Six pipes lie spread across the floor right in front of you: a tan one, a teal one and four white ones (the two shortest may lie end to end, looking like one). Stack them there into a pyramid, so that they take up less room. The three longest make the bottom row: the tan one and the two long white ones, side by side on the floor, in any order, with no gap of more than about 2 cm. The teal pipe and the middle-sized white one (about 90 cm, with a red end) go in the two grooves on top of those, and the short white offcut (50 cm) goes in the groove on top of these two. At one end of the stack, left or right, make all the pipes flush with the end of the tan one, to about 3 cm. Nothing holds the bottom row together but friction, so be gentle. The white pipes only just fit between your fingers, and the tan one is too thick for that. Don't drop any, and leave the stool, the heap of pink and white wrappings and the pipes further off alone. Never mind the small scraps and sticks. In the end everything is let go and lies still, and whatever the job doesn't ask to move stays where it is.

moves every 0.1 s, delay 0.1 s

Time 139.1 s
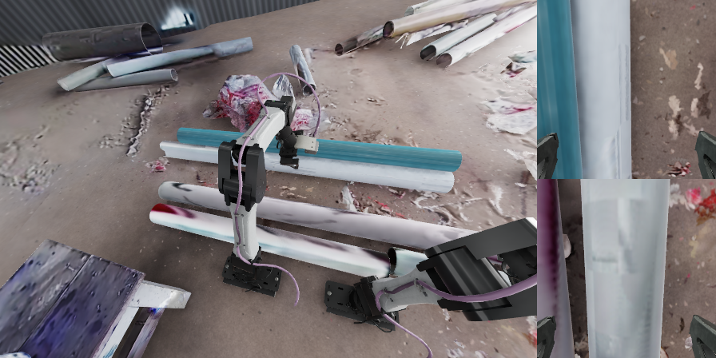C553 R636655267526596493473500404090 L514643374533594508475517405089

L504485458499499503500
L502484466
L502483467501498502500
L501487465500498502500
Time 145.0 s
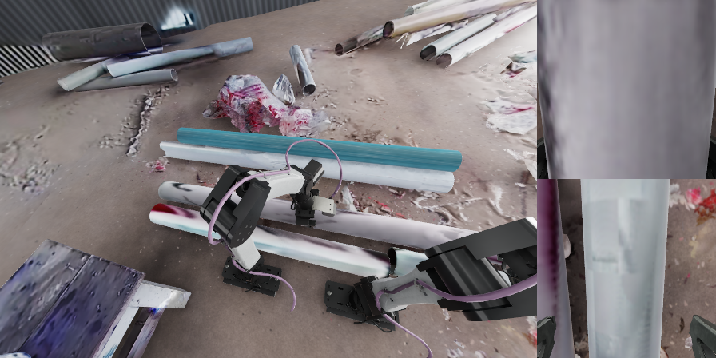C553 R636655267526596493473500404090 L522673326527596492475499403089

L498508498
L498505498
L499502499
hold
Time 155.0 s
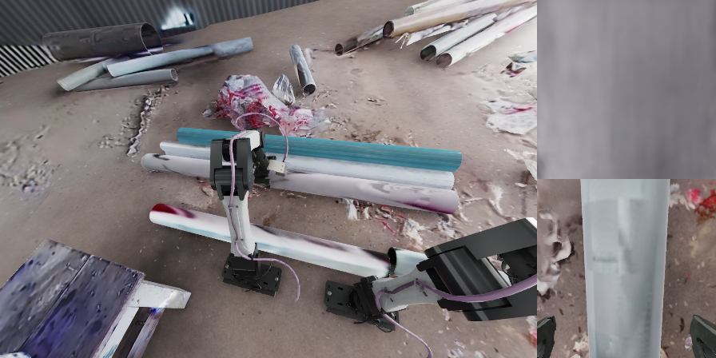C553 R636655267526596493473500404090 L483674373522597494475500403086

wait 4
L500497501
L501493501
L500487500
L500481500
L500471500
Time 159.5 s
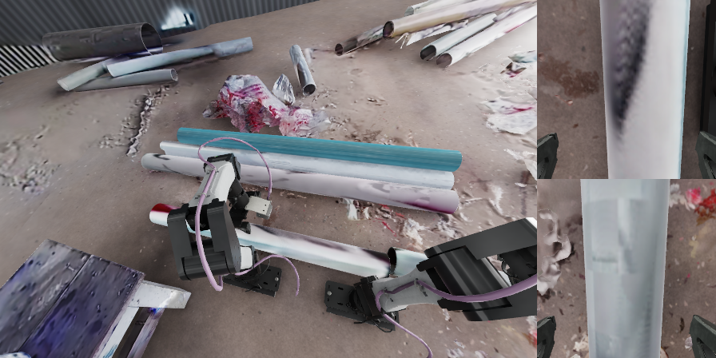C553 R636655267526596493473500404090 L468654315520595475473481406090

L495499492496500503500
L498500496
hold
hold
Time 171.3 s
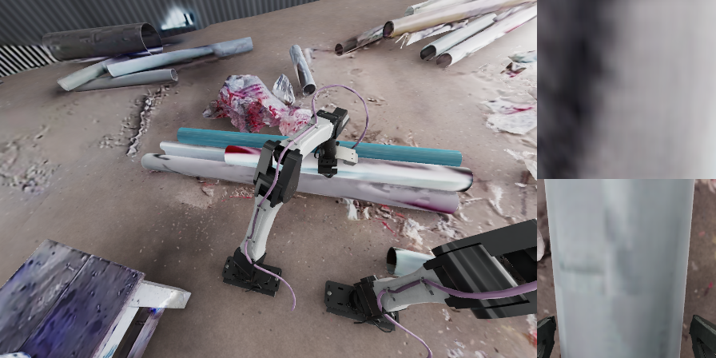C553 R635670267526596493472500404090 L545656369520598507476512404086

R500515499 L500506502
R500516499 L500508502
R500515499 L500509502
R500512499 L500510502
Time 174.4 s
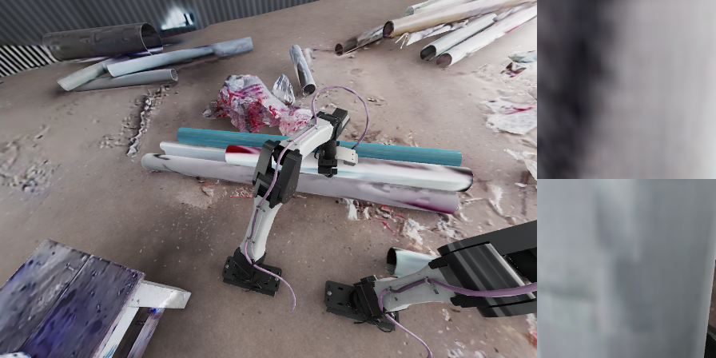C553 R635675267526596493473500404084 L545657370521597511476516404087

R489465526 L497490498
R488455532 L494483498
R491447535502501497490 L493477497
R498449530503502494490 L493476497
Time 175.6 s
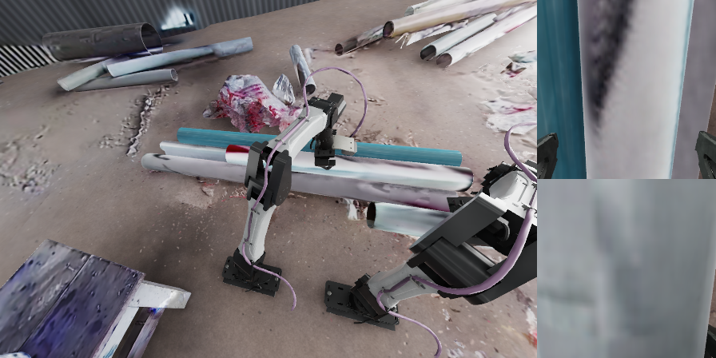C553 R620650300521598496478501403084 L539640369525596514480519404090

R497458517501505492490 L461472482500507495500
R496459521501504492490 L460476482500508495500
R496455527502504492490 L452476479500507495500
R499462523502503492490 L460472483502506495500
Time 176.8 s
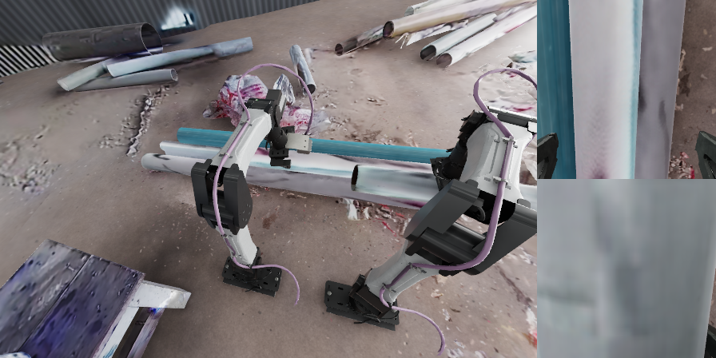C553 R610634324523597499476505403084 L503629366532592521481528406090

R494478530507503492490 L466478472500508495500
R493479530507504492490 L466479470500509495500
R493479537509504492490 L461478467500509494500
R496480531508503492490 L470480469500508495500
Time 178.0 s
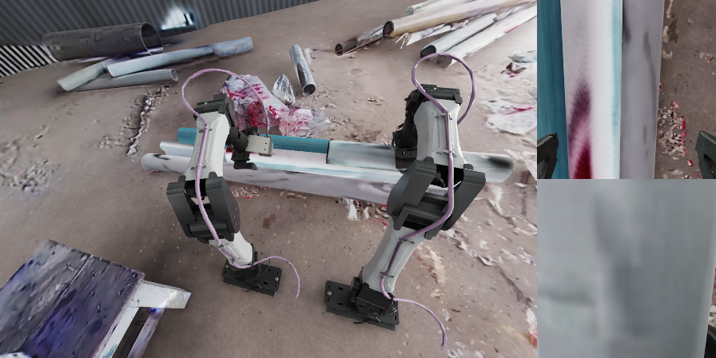C553 R595634357526596511477517404084 L477623362537590524479533408090

R497478532511503492490 L505483477500505495500
R499477527510503492490 L505485479500504496500
R500477521509503493490 L502491484498503497500
R501476519509503493490 L500497490497501498500
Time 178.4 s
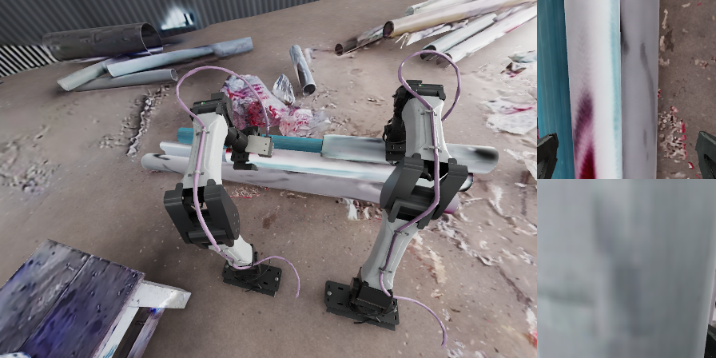C553 R592635364527595514477520405084 L479619358540588524476536410090

R502476516509503493490 L499501496497500499500
R502476514508503493490 L500503499
R502476514508502493490 L500503501
R502475515509502492490 L499502502
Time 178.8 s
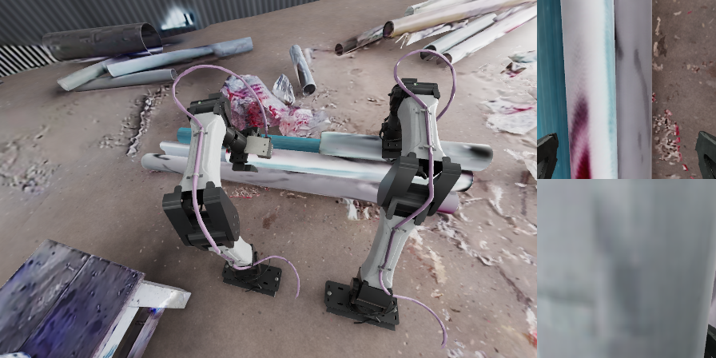C553 R591635367527595516476522405084 L479618356542588522476534409090

R502476515508502492490 L499502502
R503476513508502492490 L499502502
R505476512508502492490 L499502502
R506476508508502493490 L499502502
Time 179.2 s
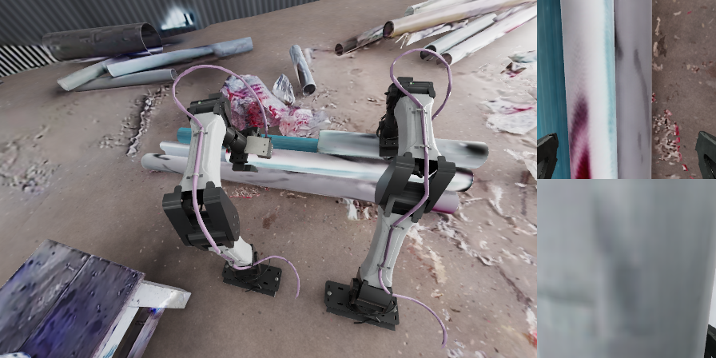C553 R590635369527595516477523406084 L479618356542588522476534409090

R507475508508503493490 L499502502
R507475508508503493490
R506477507507502493490
R504484505505501495490
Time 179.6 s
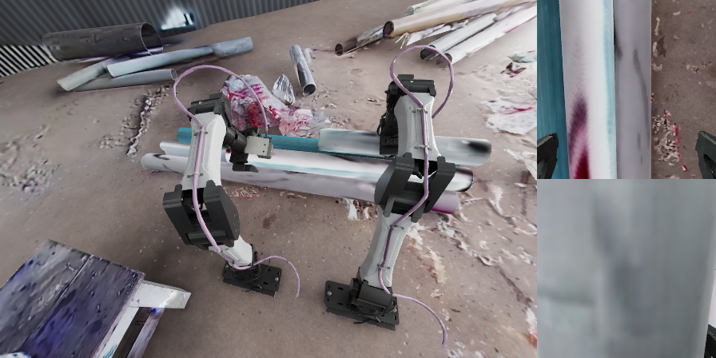C553 R591633370530593519476527407084 L479619356542588522476534409090

R502490502503501497490
R501492502503500498490
R501492502
R500493502
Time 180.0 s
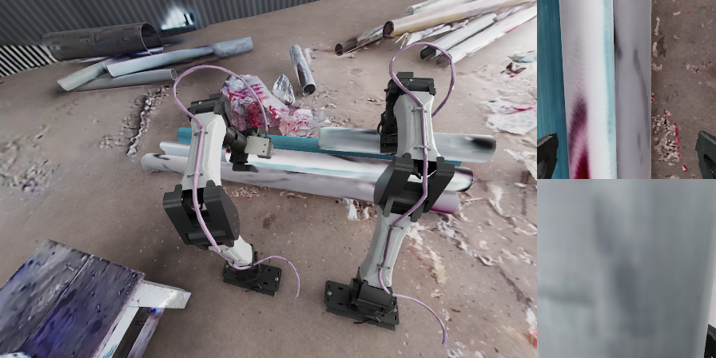C553 R592631371533592520476528407084 L479619356542588522476534409090

R500493500
R499494499
R499495498
R499495498
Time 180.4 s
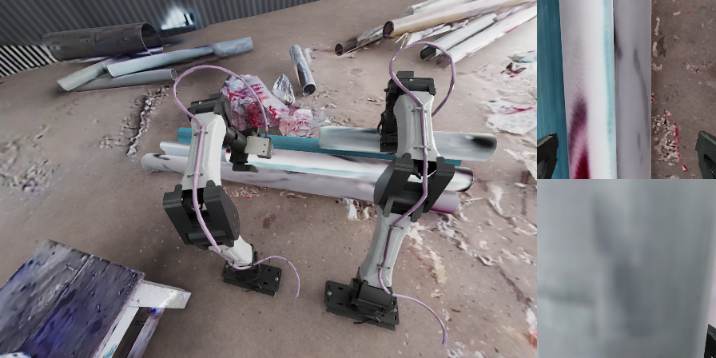C553 R592630372534592521476530408084 L479619356542588522476534409090

R499497498
R499501498
R499504499
R499505499
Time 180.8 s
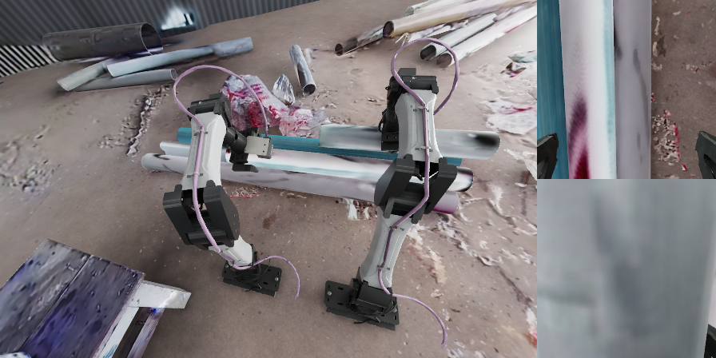C553 R592629371534591522476532408084 L479619356542588522476534409090

R500503500
R500503500
R500502501
R500502501
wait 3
R497510502497500502490
R495517503495499503490
R495518503495500503490
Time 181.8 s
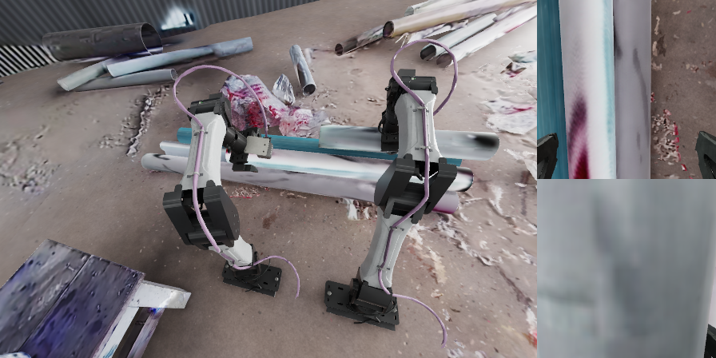C553 R591629371534591522476531408084 L479619356542588522476534409090

R496524503493500503490
R497527502493500504490
R498527501493500504490
R498523500494501503490
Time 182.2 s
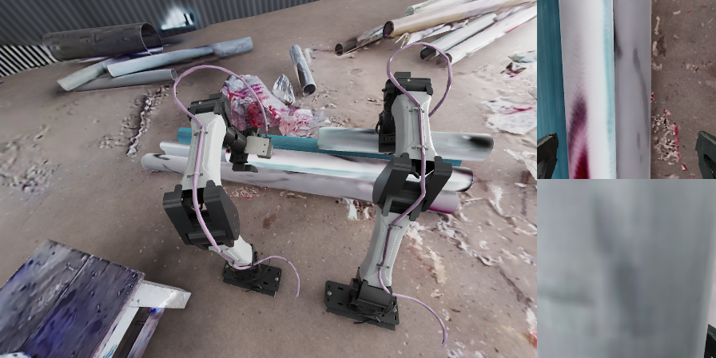C553 R591632372533592520477528407084 L479619356542588522476534409090

R498522499494501503490
R498523499494501503490
R498526499494501503490
R498528499493500503490
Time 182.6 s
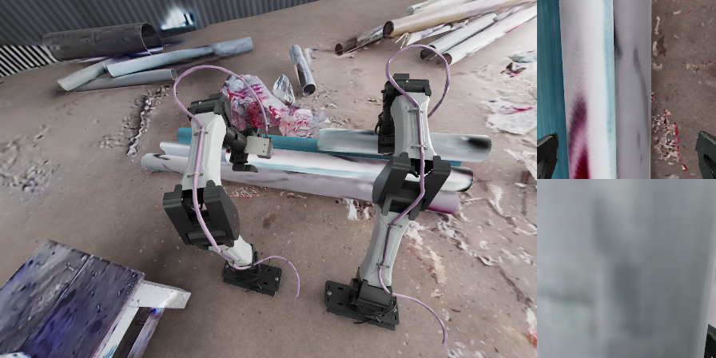C553 R591634372533593519477527406084 L479619356542588522476534409090

R498528499493501503490
R498524500494501503490
R498521500495501503490
R498519500495501503490
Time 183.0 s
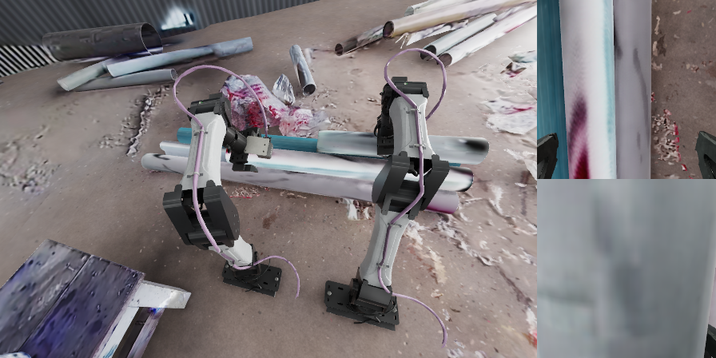C553 R591636372532593517477525406084 L479619356542588522476534409090

R498518499496501503490
R498517499496501503490
R498515499496500502490
R498511499497500502490
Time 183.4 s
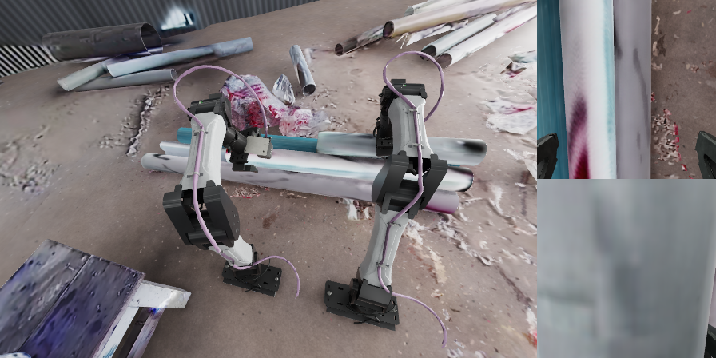C553 R590638372532594515476523406084 L479619356542588522476534409090

R499508498
R499505498
R499504498
R500504498
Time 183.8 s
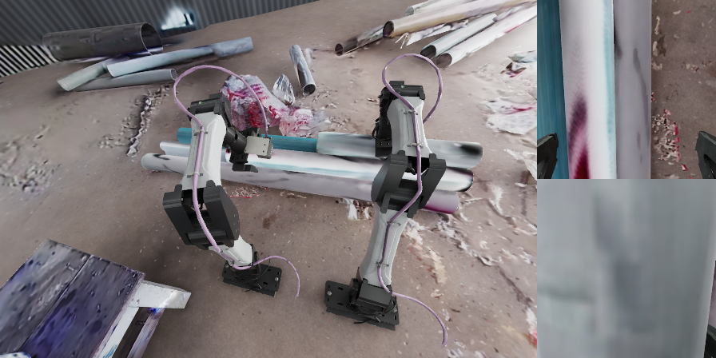C553 R590640373531594514476522406084 L479619356542588522476534409090

R500504498
R500504498
R500503498
R500503498
R500503498
R499503498
R499503498
R500503498
R500501499499500500490
R500499501500500500490
R500499501500500500514
R500499501501500500507
R500499501501500500506
hold
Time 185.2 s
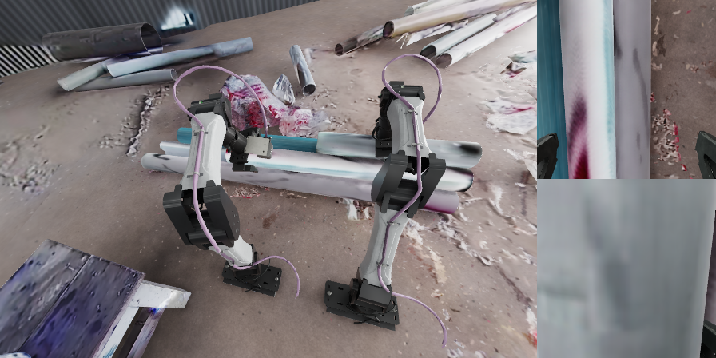C553 R590640372531594514476522405089 L479619356542588522476534409090

R500498501
R500497502
R499493501
R499489500
R499484498
R498481497502500500500
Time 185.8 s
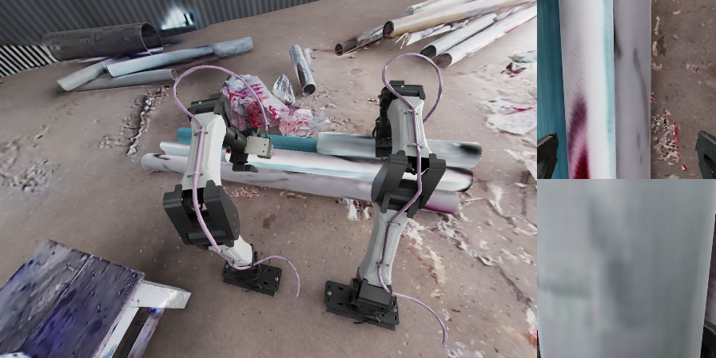C553 R590637373532594516476524406089 L479619356542588522476534409090

R497478494504500500500
R497473492506500499500
R492456487511501497500
R488436484516502494500
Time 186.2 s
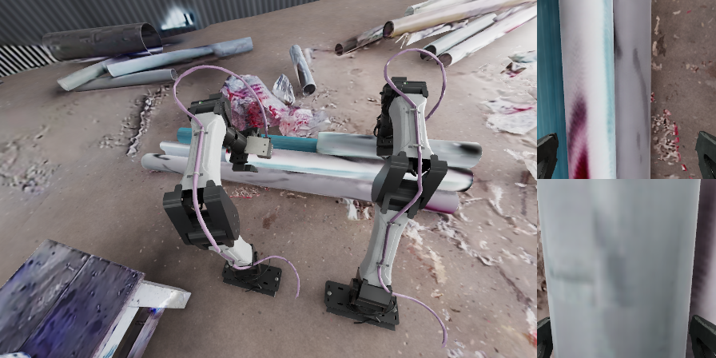C553 R590635371532594516476524406089 L479619356542588522476534409090

R488434474515503493500
R490442468513503494500
R495459462508503495500
R499476474505503497500
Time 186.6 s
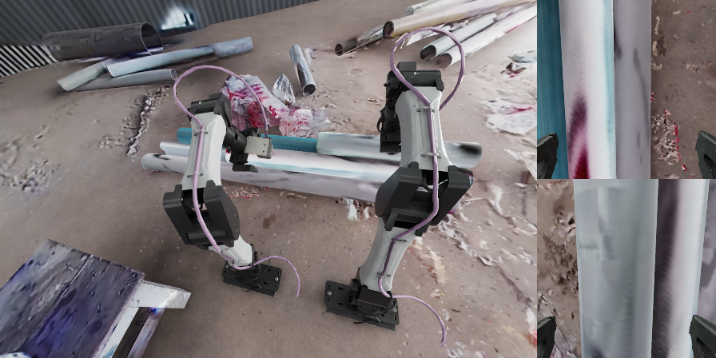C553 R586619363537589526478535409089 L479619356542588522476534409090

R500481475503503497500
R501482475503503497500
R500482470502503497500
R500477471504503497500
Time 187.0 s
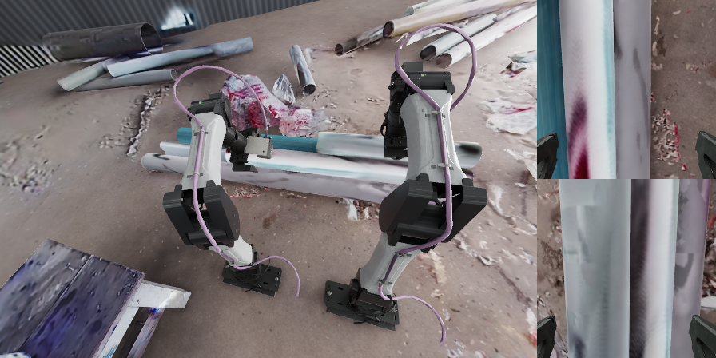C553 R585615354539588525478535409089 L479619356542588522476534409090

R501479477504502498500
R501484480503502498500
R500489482
R500491483
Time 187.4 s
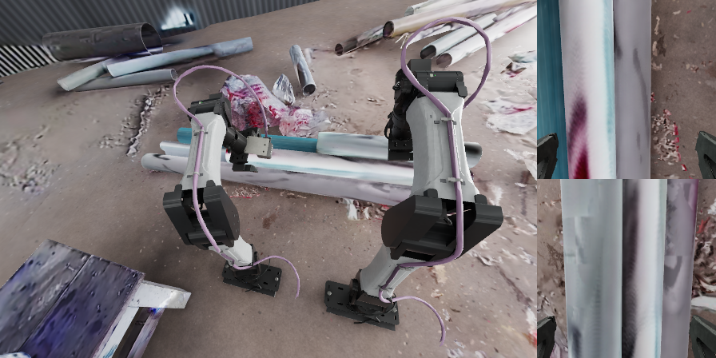C553 R584611349541587527478538410089 L479619356542588522476534409090

R500489484
R501488484
R501488483
R501489483501502499500
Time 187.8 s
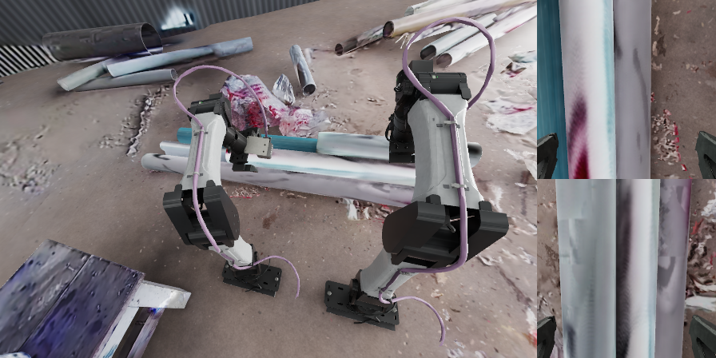C553 R584610346542587527478539410089 L479619356542588522476534409090

R501490485
R501491488
R501493490
R501493491
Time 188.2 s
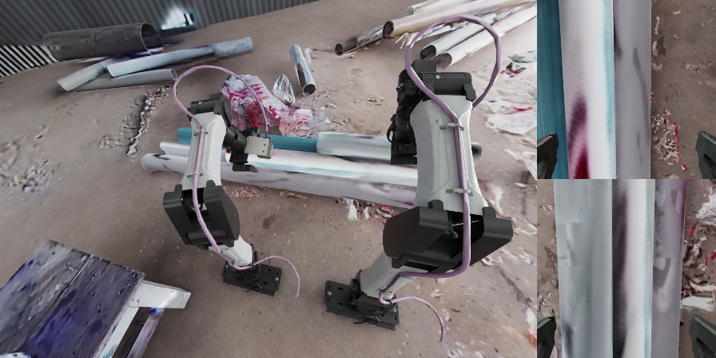C553 R583609344542587527478538410089 L479619356542588522476534409090

R501493492
R501493492
R501494493
R502496495
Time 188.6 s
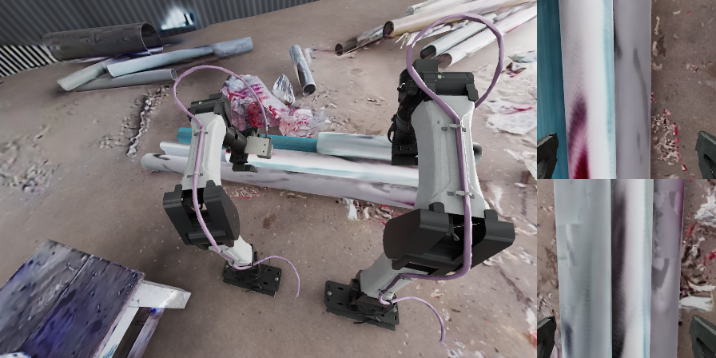C553 R583607343543586527478539411089 L479619356542588522476534409090

R501499498
hold
R500502501
R500502501
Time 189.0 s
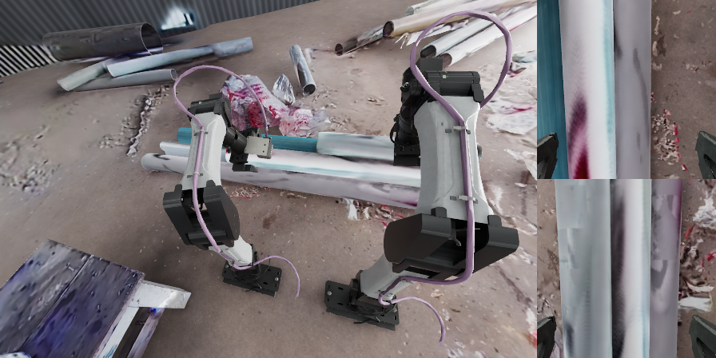C553 R584607342543586527477539411089 L479619356542588522476534409090

R500502502
hold
hold
hold
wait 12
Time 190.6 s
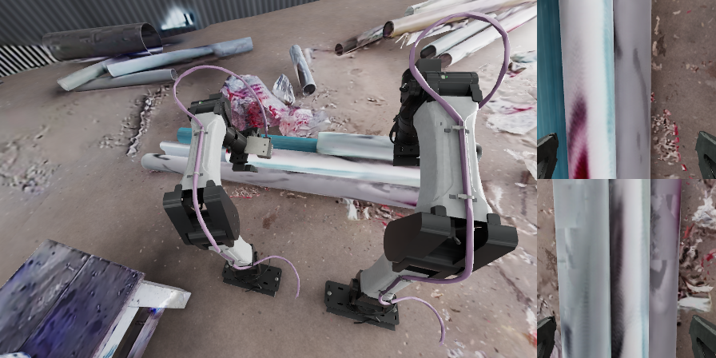C553 R584607342543586527477539411089 L479619356542588522476534409090

done
